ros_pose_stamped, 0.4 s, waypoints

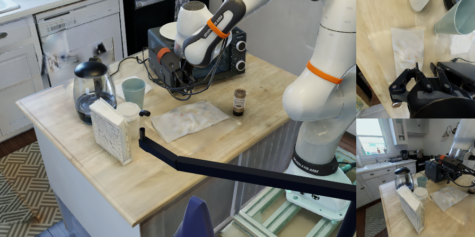R 525 18 122, 17 -2 -99, 96 -21 17, 44. Camera -313 879 924, 55 -56 -62, -71 -71 0
pose: {position: {x: 0.5248, y: 0.0183, z: 0.1224}, orientation: {x: 0.777, y: 0.624, z: 0.058, w: 0.062}}
gripper: {position: 0.0442}

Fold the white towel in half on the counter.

pose: {position: {x: 0.5127, y: 0.0201, z: 0.1269}, orientation: {x: 0.768, y: 0.634, z: 0.053, w: 0.065}}
gripper: {position: 0.0436}
